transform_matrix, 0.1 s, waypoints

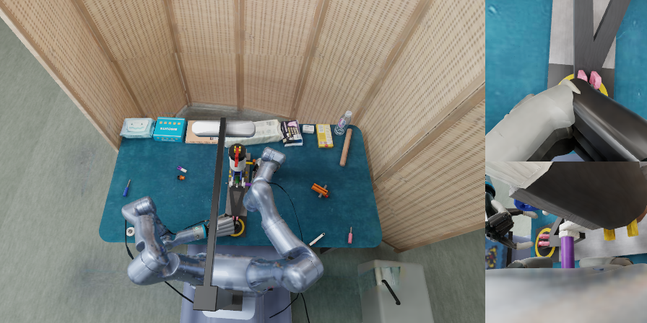R 429 -72 133, -56 52 -64, 74 -3 -68, 29, tips -10 101 119, -23 123 145, -29 85 92, -45 83 82, -60 78 70. L 238 37 54, 40 -13 -91, 4 -99 16, 71, tips 0 80 130, 14 140 146, 19 65 66, 34 65 59, 50 71 53. Camera -83 -48 1322, 46 2 -89, 5 -100 0
right matrix: 0.376 0.735 -0.564 0.429 0.851 -0.032 0.525 -0.072 0.368 -0.677 -0.638 0.133; gripper: 0.029; thumb: -0.010 0.101 0.119; index: -0.023 0.123 0.145; middle: -0.029 0.085 0.092; ring: -0.045 0.083 0.082; little: -0.060 0.078 0.070
left matrix: 0.917 0.043 0.397 0.238 0.104 -0.985 -0.134 0.037 0.385 0.164 -0.908 0.054; gripper: 0.071; thumb: 0.000 0.080 0.130; index: 0.014 0.140 0.146; middle: 0.019 0.065 0.066; ring: 0.034 0.065 0.059; little: 0.050 0.071 0.053

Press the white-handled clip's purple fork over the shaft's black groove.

right matrix: 0.382 0.728 -0.569 0.429 0.849 -0.034 0.527 -0.072 0.364 -0.684 -0.632 0.133; gripper: 0.036; thumb: -0.010 0.102 0.118; index: -0.023 0.122 0.145
left matrix: 0.925 0.134 0.355 0.249 0.155 -0.987 -0.033 0.041 0.346 0.086 -0.934 0.078; gripper: 0.067; thumb: 0.000 0.081 0.130; index: 0.014 0.138 0.146
